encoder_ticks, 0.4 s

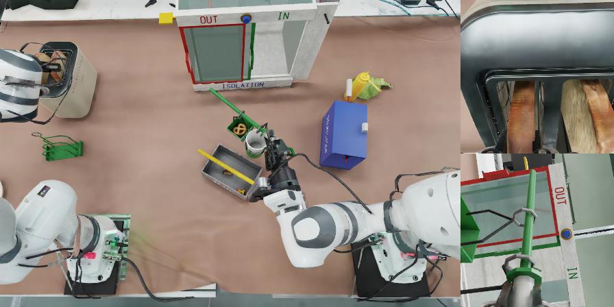R joints -53 1 143 -149 -100 97 68, 258 -73 309, 98 20 -5, 8 -17 98, 18. L joints 64 3 -53 -139 -59 173 -108, 580 682 209, 58 -3 -82, 5 100 0, 19. Camera -50 34 1037, 33 1 -94, -1 -100 -1
1444,2064,3672,355,913,3147,2827,18,2782,2087,1445,471,1377,4018,814,19

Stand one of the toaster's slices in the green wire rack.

1444,2064,3672,355,913,3147,2827,0,2793,1933,1471,478,1434,3869,698,19
